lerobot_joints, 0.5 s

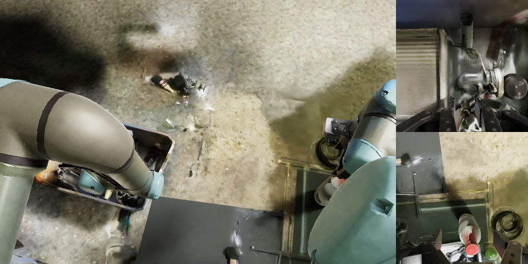R joints 68 -58 107 -138 -90 74, 587 -316 360, 0 1 -100, 100 -8 0, 73. L joints 86 -21 104 -174 -87 -178, 559 328 61, 3 4 -100, -11 -99 -4, 30. Camera 182 -8 1219, 44 8 -89, 18 -98 0
{"right_j1.pos": 68.3, "right_j2.pos": -58.3, "right_j3.pos": 106.7, "right_j4.pos": -138.2, "right_j5.pos": -90.1, "right_j6.pos": 73.7, "right_grip.pos": 83, "left_j1.pos": 85.6, "left_j2.pos": -21.2, "left_j3.pos": 103.8, "left_j4.pos": -174.5, "left_j5.pos": -87.4, "left_j6.pos": -177.6, "left_grip.pos": 34}

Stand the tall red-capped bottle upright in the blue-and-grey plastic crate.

{"right_j1.pos": 65.3, "right_j2.pos": -55.3, "right_j3.pos": 104.8, "right_j4.pos": -139.4, "right_j5.pos": -90.1, "right_j6.pos": 70.7, "right_grip.pos": 69, "left_j1.pos": 85.5, "left_j2.pos": -23.9, "left_j3.pos": 105.5, "left_j4.pos": -173.6, "left_j5.pos": -87.4, "left_j6.pos": -177.7, "left_grip.pos": 34}
